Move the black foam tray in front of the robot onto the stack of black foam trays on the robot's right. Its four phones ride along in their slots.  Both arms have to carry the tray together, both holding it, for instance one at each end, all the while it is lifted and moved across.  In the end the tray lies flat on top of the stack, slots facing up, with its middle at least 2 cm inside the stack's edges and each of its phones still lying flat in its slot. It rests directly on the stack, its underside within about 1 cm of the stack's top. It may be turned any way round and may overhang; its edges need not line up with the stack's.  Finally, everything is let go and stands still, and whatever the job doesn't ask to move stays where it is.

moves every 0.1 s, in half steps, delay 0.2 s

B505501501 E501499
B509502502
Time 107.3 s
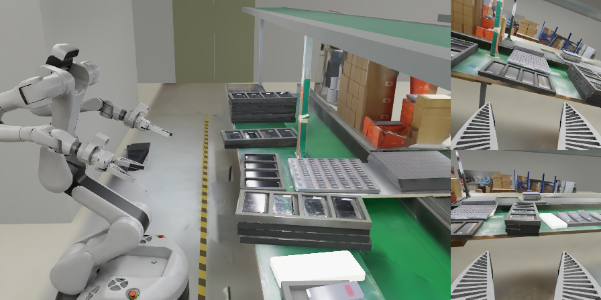C520 R418668627593536488488498401119e257626668 L430669760593537491501474404119e267625763 E500530

B514503502
B518504502
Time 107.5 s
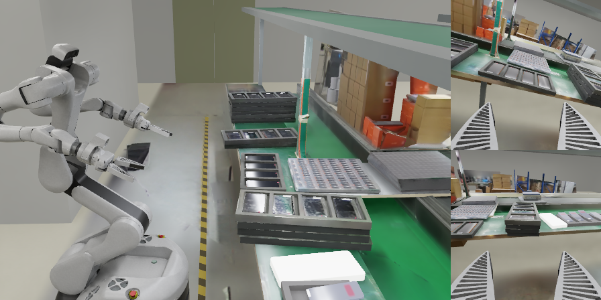C520 R418668627593536488488498401119e257626668 L430669760593537491501474404119e268625763 E500530

B520505503
B521506503
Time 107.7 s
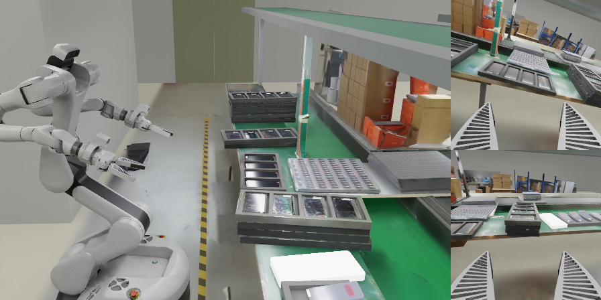C520 R419668627593536488488498401119e258626668 L431669760593537491501474404119e269625763 E500530

B521506504
B521506503
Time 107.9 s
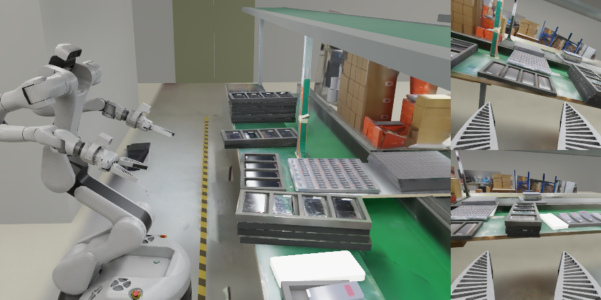C520 R422668627593536488488498401119e261626668 L434669760593537492502474404119e271625763 E500530

B521506503
B521506503
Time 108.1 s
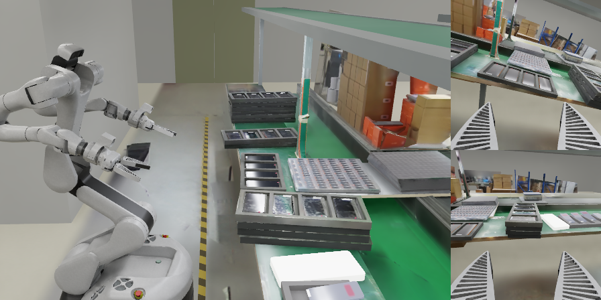C520 R424668627593536489488498401119e263626668 L436669761593537492502474404119e273625763 E500530

B521506503
B521506504
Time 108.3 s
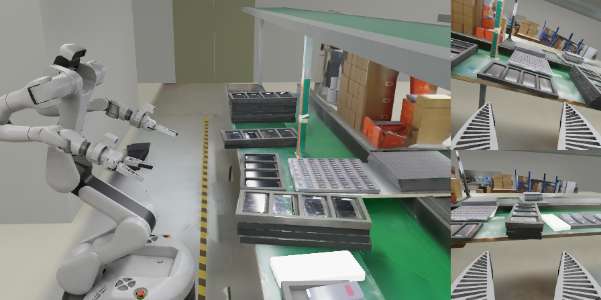C520 R427668628593536489489498401119e266626668 L438669761593537492502474404119e276625762 E500530

B521506504
B521506503
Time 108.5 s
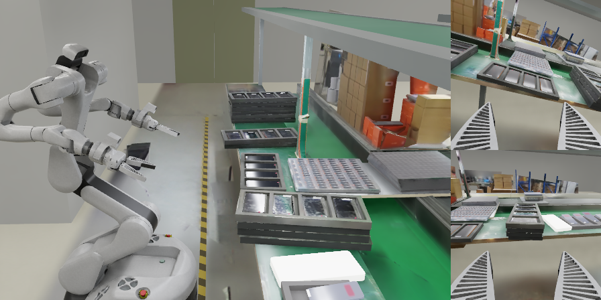C520 R430668628593536489489498401119e269626668 L441669761593537492503474404119e278625762 E500530

B521506503
B521506503
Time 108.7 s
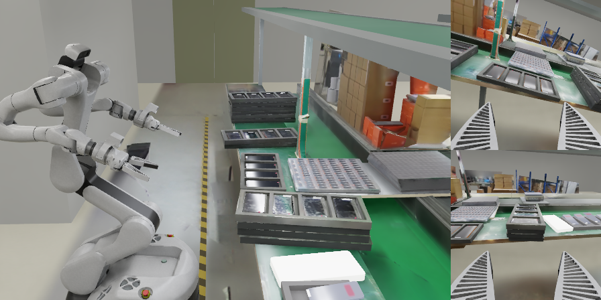C520 R432668629593536490489498401119e271626668 L443669762593537493503474404119e280625762 E500530

B521506503
B521506503
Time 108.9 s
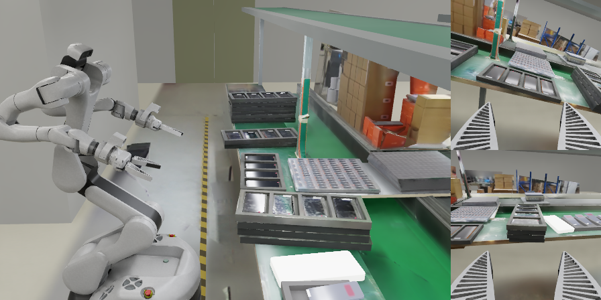C520 R435668629593536490490498401119e274626667 L445669762593537493503474404119e282625762 E500530

B521506503
B521506503
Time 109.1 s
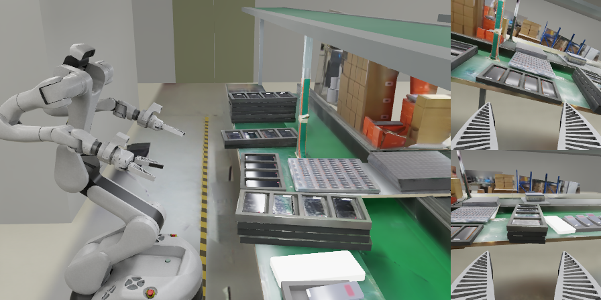C520 R438668629593536490490498401119e276626667 L447669763593537493503474404119e285625762 E500530

B521506504
B521506503
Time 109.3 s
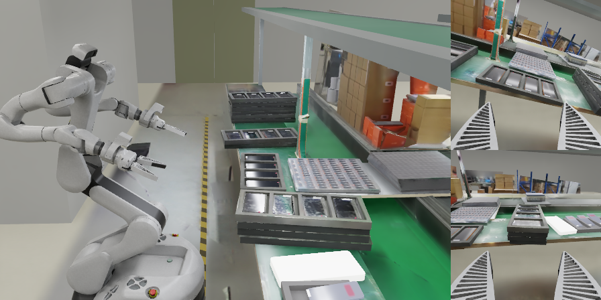C520 R441668630593536490490498400119e279626667 L450669763593537493504474404119e287625762 E500530

B521506503
B521506503
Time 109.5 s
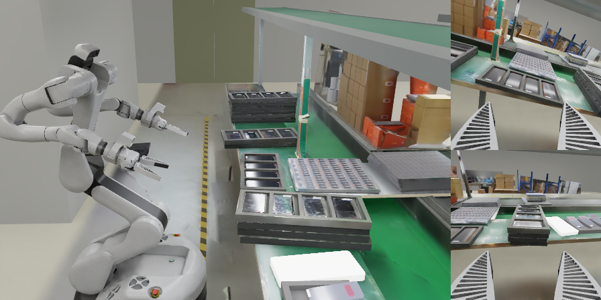C520 R443668630593536491490498400119e281626667 L452669764593537494504474404119e289625762 E500530

B521506503
B521506504
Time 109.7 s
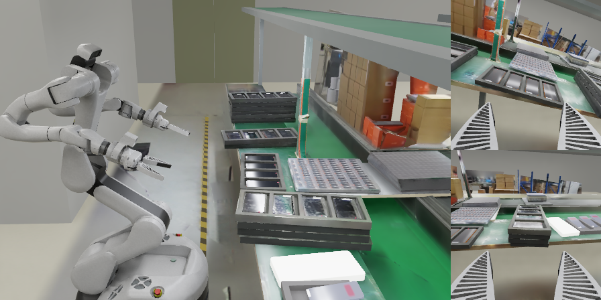C520 R446668631593536491491498400119e284626667 L454669764593537494504474404119e292625762 E500530

B521506504
B516505503
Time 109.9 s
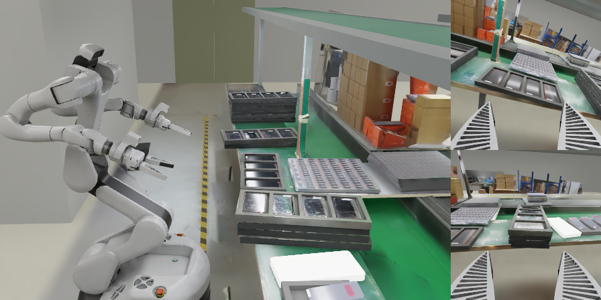C520 R449668631593536491491498400119e287626667 L457669765593537494505474404119e294625762 E500530

B511504502
B507503500
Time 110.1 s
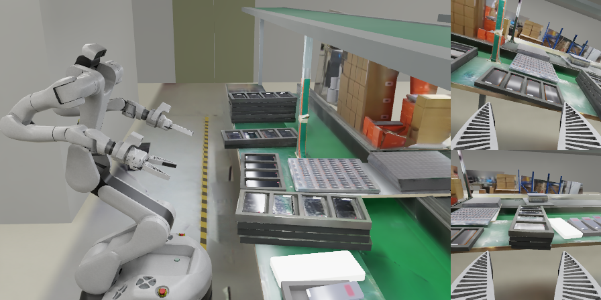C520 R451668632593536491491498400119e289626667 L459669765593537495505474404119e296625762 E500530

hold
hold
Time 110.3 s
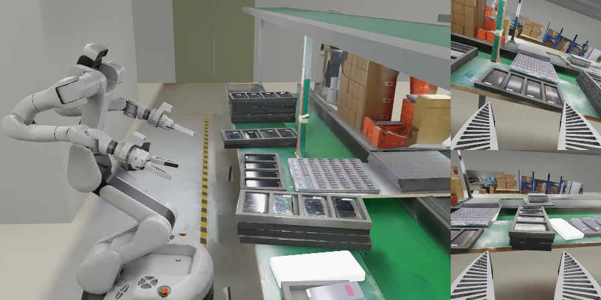C520 R453668632593536492492498400119e291626667 L460669765593537495505474404119e298625762 E500530

hold
hold
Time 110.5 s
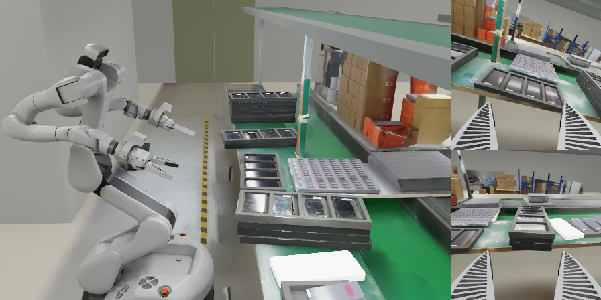C520 R453668632593536492492498400119e291626667 L461669765593537495505474404119e298626762 E500530

R515502511500500502491 L515502509502500502492
R532506521500500502491 L529504516502502502492
R549502530500498502489 L548500520502502502489e549570552
R557504535500498502493 L556502521504502502493e562578565
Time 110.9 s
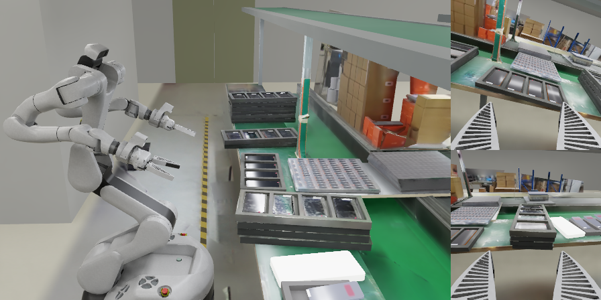C520 R455669633592537492491499400112e293629667 L462670767592538495505475403112e300629763 E500530

R561500535498500502489 L560504521506504501490
R561502535498500502493 L560504523504504502493
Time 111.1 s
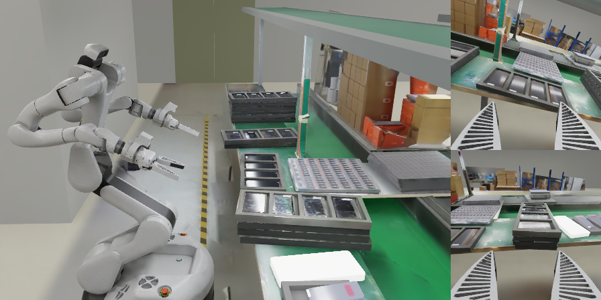C520 R460671637592539492492499400104e297635665 L467671770592540495506475403105e305636768 E500530

R563504535500500502490 L560504525504504502489e580564545
R563506533500500504493 L560506525504504504493e581554549
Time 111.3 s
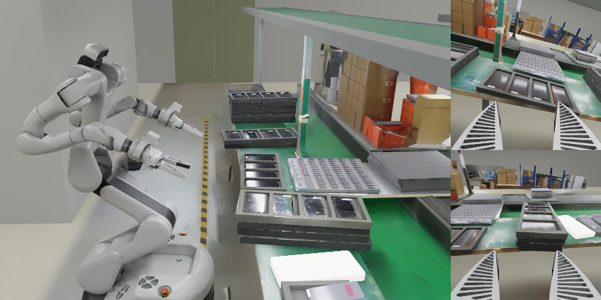C520 R465672641591540492492499400096e303643664 L472672772591541495505478403097e312643772 E500530

R561506533498500504489 L561508527506504503490
R561506533498500502493 L561506527506502501493
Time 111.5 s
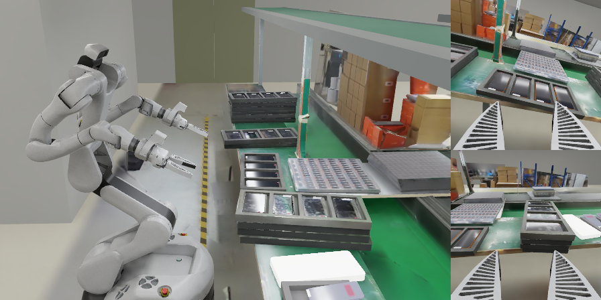C520 R471674645590542493492500400089e311649664 L478673775590542495504479402090e320649776 E500530

R561508533500500502489 L559510527504502502489
R561510531500500502493 L557510527504502504492
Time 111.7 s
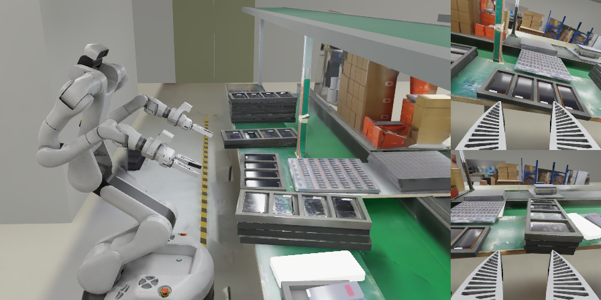C520 R477675649590544493493499400082e319655665 L484675778590544495503481402083e328654780 E500530

R561510531500500502489 L557510527504502504489
R559512533500500504493 L559510529504502502493e564508547
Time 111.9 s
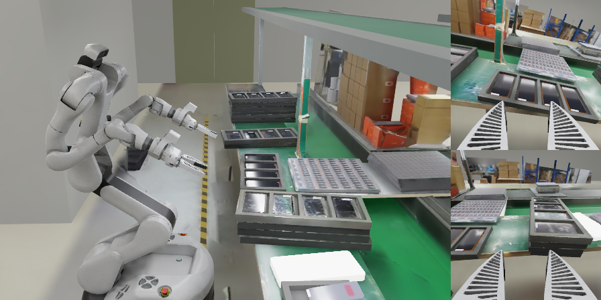C520 R483677653589545494493499400074e327659666 L489676781589545495503483402075e335657783 E500530

R559512533500500504489 L557514529504502504490e559500551
R559512533500500504493 L555514533506502503493
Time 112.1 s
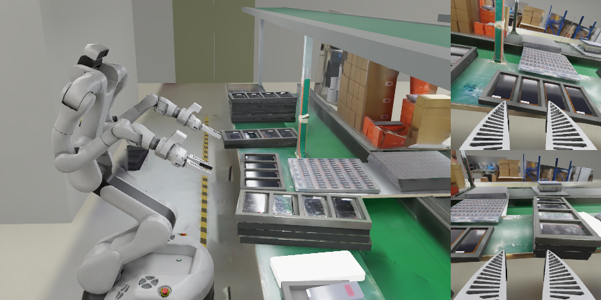C520 R488679657588546494494500400066e334661667 L495678783588547495503484401067e342659787 E500530

R559514535500500504489 L555514533506502503489
R559516535500500502493 L555516529506504503493
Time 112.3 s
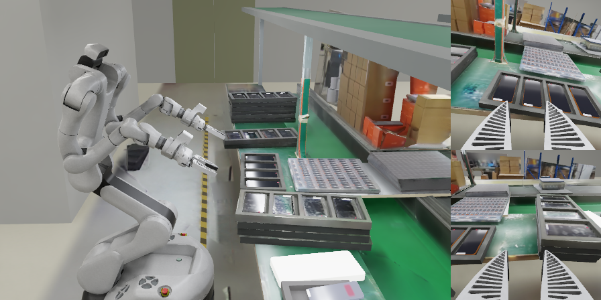C520 R494681661588548494494500400059e341662670 L500680786587548495502485401060e348659792 E500530

R557516535500500502489 L555516527506504503489
R557514535500500504493 L555516529504502502493
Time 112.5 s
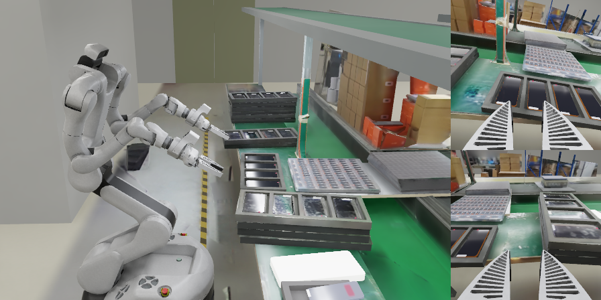C520 R499683664587550495494500400051e348663672 L505682789587550495502487401052e354659795 E500530

R559514535502500504490 L557516527504502502490
R557516535502500504493 L555518527504502504493e550478542
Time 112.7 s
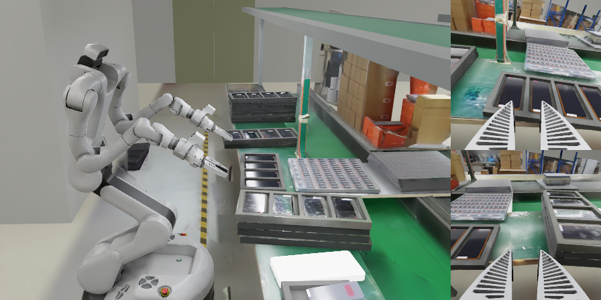C520 R505686668586551495494500400043e353663674 L511684792586551495501489401044e359658798 E500530

R557516535500500502494 L555516529506502503494e550474542
R559516537500500502500 L553518536506502503500
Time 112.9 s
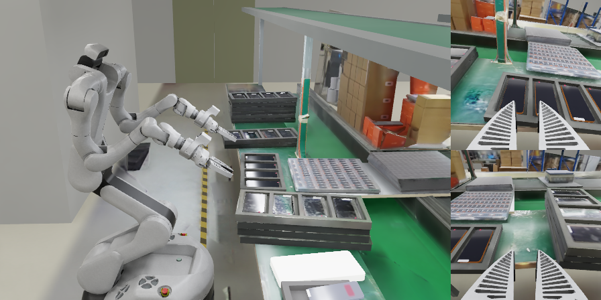C520 R510688672585553496495500400036e359662676 L516687795585552495500490401037e365657801 E500530

R557518537 L553518532504502502500
R557516537502500502500e556492503 L555518531506502501500
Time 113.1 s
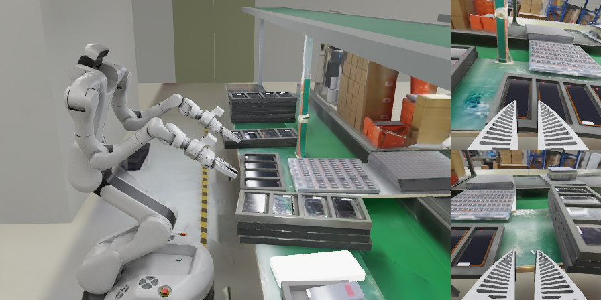C520 R516691676584554496495500400033e364661679 L521689798584554495500492400033e370654805 E500530

R557520535502500504500e558492497 L553520532506502503500
R559518531 L553518534504502504500
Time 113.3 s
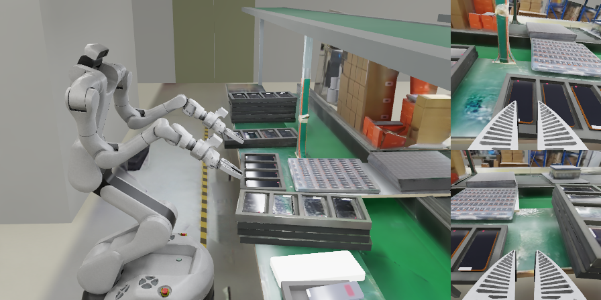C520 R521694680583555496495501400032e369660680 L526692801583555496499493400033e374652807 E500530

R557520533500500502500 L553518534504502502500
R555522537502500504500 L553518534506502501500
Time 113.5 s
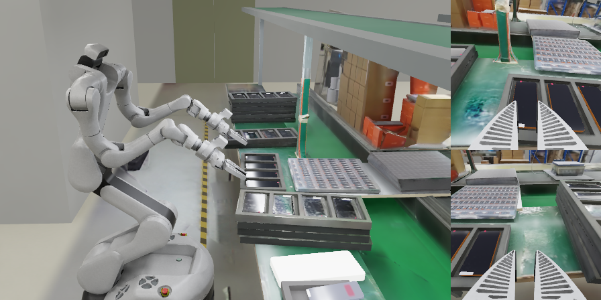C520 R526696683582557496495501400032e375659680 L531694803582556496499495400033e380650809 E500530

R558520539e562482497 L553520532506502501500
R558520541502500502500e561482491 L553520534504502502500
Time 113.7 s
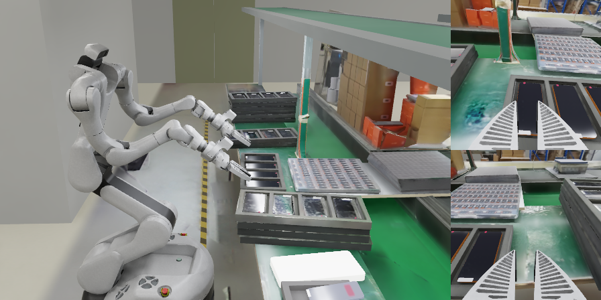C520 R531700686581558496495500400032e380657681 L536697806582557496498496400033e385648811 E500530

R553520528498500502500 L549518532504502502500
R546512526500500502500 L543512528504502502500
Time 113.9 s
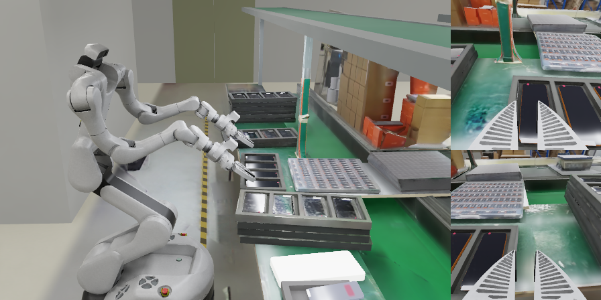C520 R537703691580559497495502400032e386655681 L541700809581559496497498400033e390645811 E500530

R536510523 L534508521
R523502514e529496481 L521500514
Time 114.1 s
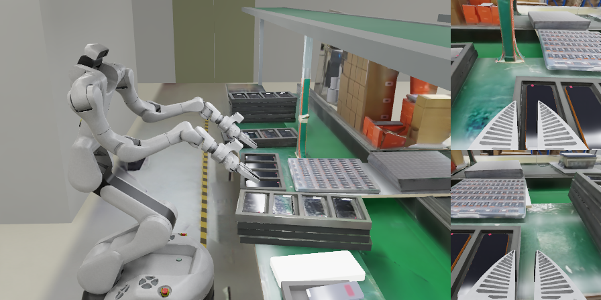C520 R541706694580560497496501400032e391653681 L545703812580560496496499400033e395643812 E500530

R517502513502500500500e526500476 L517502509502500500500
R522504498 L517508509
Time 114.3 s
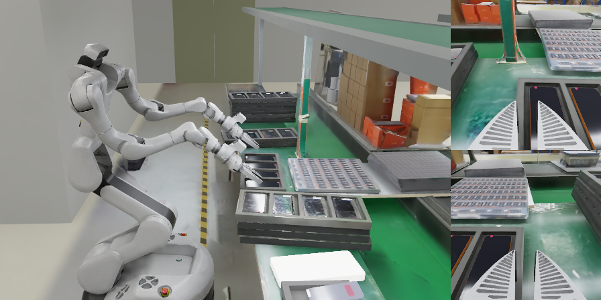C520 R544707697579561498496502400032e394651681 L548704814580560497496500400033e398641812 E500530

R520504504500500500500 L517506509502502502500
R515504511 L515504509
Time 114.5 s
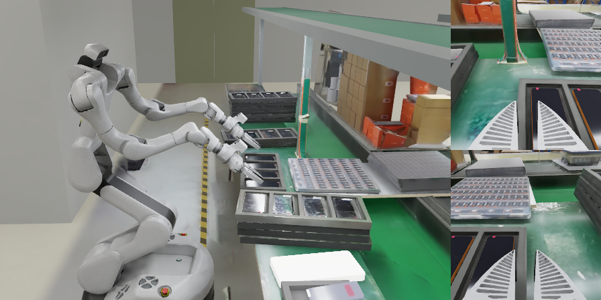C520 R546708697579561498496502400032e396651679 L550704814580560497496500400033e400641812 E500530

R513500513 L513500509
R511500509e518498480 L508502505
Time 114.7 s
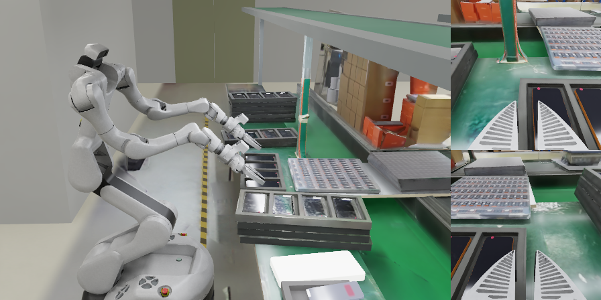C520 R547709697579561497496501400032e398650679 L551705815579561497496500400033e402640812 E500530

R509500507502500500500e520500476 L506502503
R513500491 L506502503
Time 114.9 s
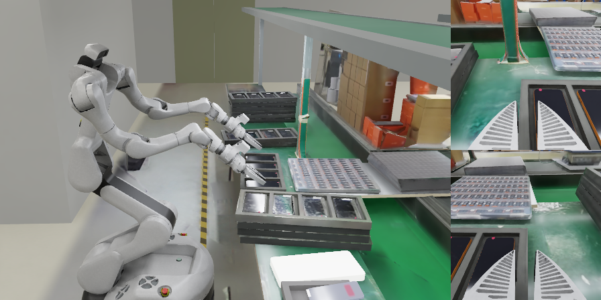C520 R548709699579562498496502400032e399650679 L552706816579561497496501400033e403639812 E500530

R512500499 L508504505502500500500
R511502507 L508504505
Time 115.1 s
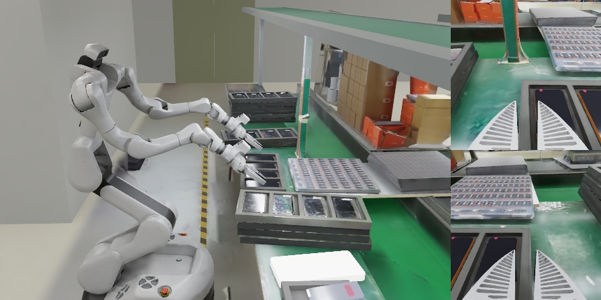C520 R549710699579562498496502400032e401650677 L553706816579561497496501400033e404639811 E500530

R507500507 L506502501
R505496506e509498491
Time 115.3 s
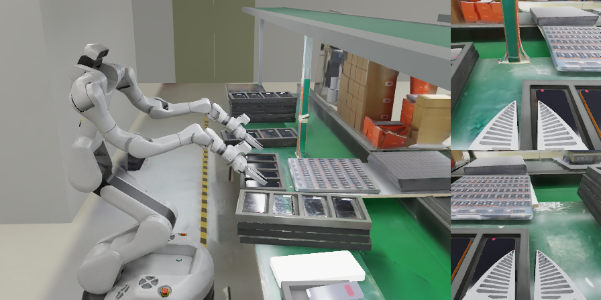C520 R550710699579562497496501400032e402649676 L553706817579561497496501400033e404638811 E500530

R503496506e507500489
R503496494
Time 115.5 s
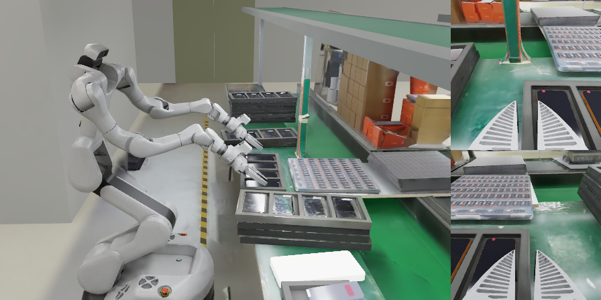C520 R550710700579562498496502400032e402649676 L554707817579561498496501400033e405638811 E500530

R502498498
hold
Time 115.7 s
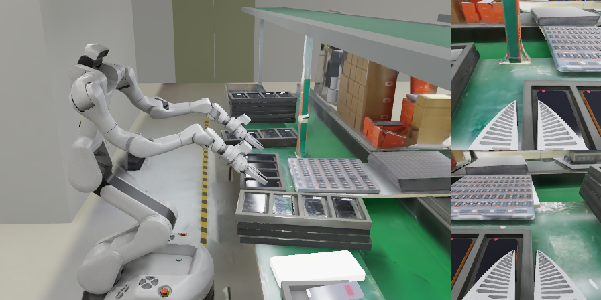C520 R550710700579562498496502400032e403649675 L554706817579561498496501400033e405638811 E500530

hold
hold
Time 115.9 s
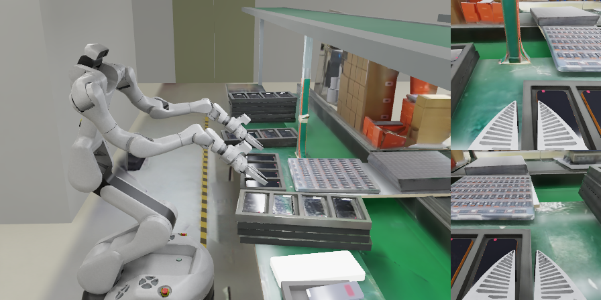C520 R550710700579562498496502400032e403649675 L554707817579561498496502400033e405638811 E500530

hold
R500506500 L500508498
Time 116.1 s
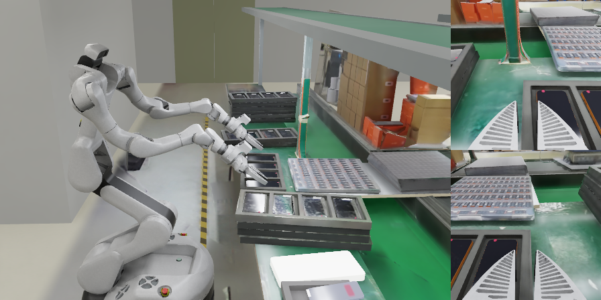C520 R550710700579561498496502400032e403649675 L554707817579561497496502400033e405638811 E500530

R502514498 L500516498
R500528500 L500528498
R500536502 L500536500
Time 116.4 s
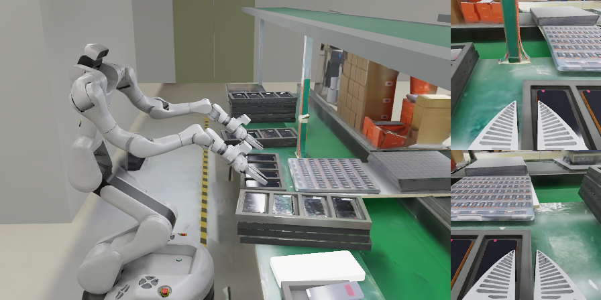C520 R550710700579561498496502400032e403649675 L554708817579561497496502400033e405638811 E500530

R500534500498500502492e509500487 L500534500500500500492
R502528496498500502492e511500485 L500528500500500500492
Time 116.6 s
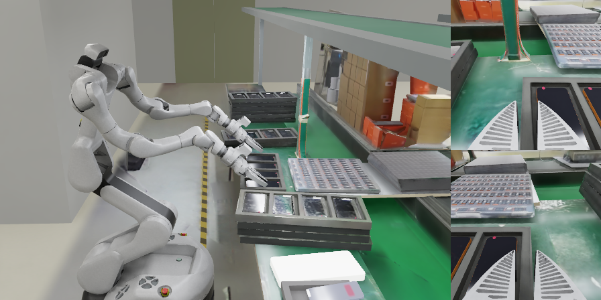C520 R550714700579562498496502400032e403649675 L554711817579561497496502400033e405639810 E500530

R507516487498502500495 L500518500500500500495
R502512496 L500512500
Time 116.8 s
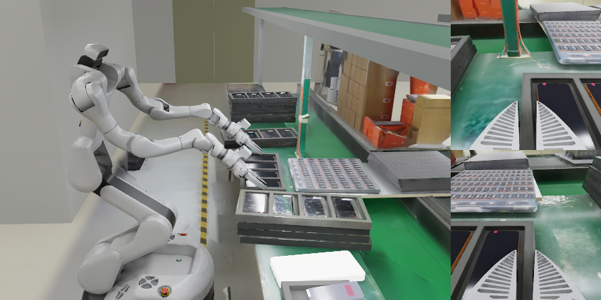C520 R550717701578562498496502400026e403649674 L554714817579561498495502400026e406639809 E500530

R500504502 L502506500
R500500504
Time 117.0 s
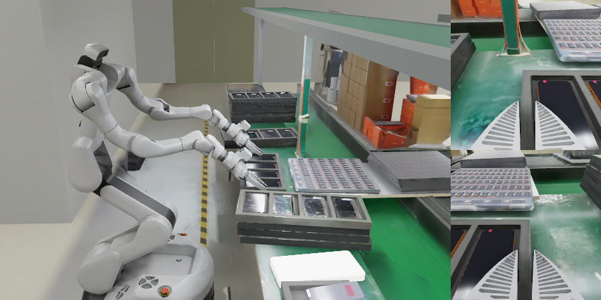C520 R550719699578562497495501400023e404649674 L554716817579561498495502400024e406639809 E500530

R500500504
R500500504e503504486
